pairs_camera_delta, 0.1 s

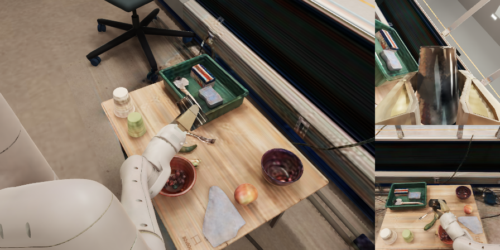R 8 -44 934, 49 -71 51, 50 -25 -83, 75. Camera 917, 0 -65 -76

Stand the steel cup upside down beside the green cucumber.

position x=+1 y=+0 z=-1 rotation rx=+1.5 ry=-1.9 rz=+1.6 grip=-41
